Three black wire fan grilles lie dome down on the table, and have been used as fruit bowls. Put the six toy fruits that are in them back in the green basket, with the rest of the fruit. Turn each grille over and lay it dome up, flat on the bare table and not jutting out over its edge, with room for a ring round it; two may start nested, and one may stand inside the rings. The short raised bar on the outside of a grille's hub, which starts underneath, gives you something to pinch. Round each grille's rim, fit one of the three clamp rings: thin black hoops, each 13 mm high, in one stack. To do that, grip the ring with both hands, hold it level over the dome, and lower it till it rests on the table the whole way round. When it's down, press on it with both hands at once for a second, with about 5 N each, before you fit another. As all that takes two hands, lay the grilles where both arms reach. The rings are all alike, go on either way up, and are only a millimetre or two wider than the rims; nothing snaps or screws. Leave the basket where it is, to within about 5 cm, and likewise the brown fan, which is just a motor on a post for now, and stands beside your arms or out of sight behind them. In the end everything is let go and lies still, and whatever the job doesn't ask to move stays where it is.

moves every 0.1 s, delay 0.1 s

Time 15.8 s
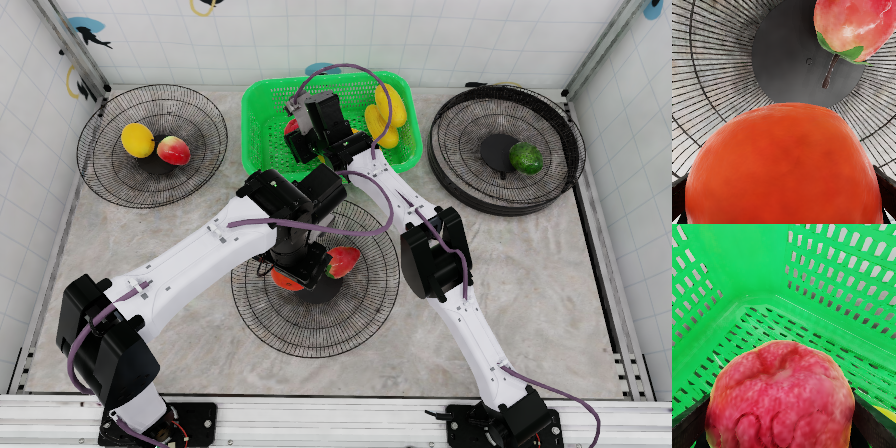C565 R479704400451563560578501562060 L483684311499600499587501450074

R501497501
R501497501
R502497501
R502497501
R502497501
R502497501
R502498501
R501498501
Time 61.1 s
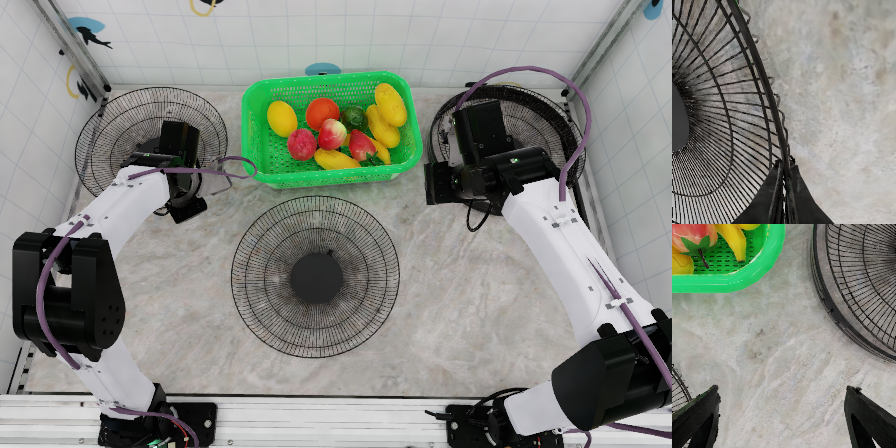C565 R551672347490588547599505511066 L422702355474592529548538421003

R490491493517496521500 L514420492523488478498
R485487493520495524500 L520410488527485470498
R480485491521493526500 L526411482527484465498
R477483489522492527500 L531421475523485461498
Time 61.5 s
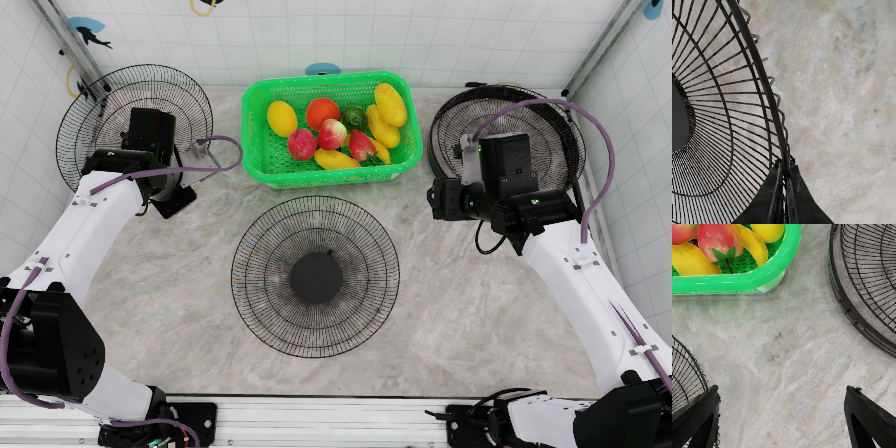C565 R550671342473577558596522517066 L426676350489588546565541436003

R474481486523491528494 L536432470516487457498
R473479483523489528494 L540437469512490455498
R471477481523487527494 L543437470509493453498
R471475479523486526500 L547430471508495452498
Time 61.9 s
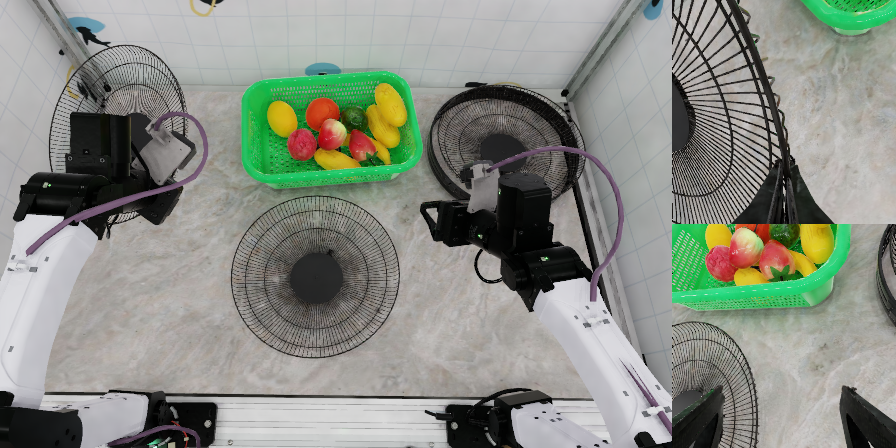C565 R544670335451556567587539530060 L434658338513582555586519452003

R470474476522485525495 L551420473507497451498
R471474473521484524500 L554413474507500450498
R471474472520482522494 L558412474503503449498
R472474470520481521500 L562416471499507449498
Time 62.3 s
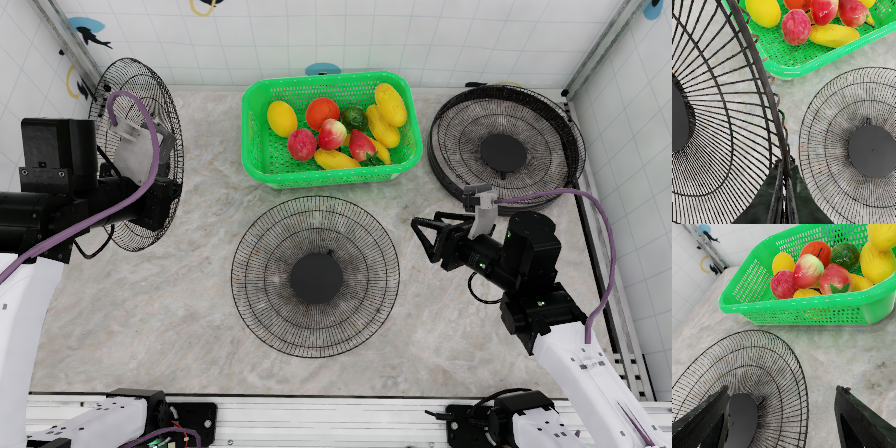C565 R537667327433531568572550548054 L446639328541571557590480461003

R473475469518480519495 L567421471492511450498
R474476466517479517500 L570425471488514451498
R474476466516477515500 L574431474482518454498
R475478465515476514500 L574440480478521456498
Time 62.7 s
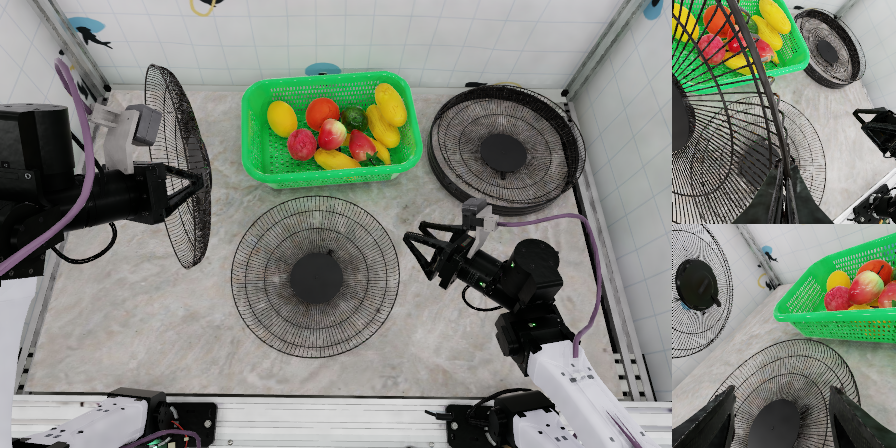C565 R532663320420511559555552566049 L462620320569555548572440465003

R477482466513475512500 L574452486472523461498
R479488467510474510500 L572458488469524464498
R482490468509474507500 L569460492470524468498
R485491469508474506500 L565462493471524470498
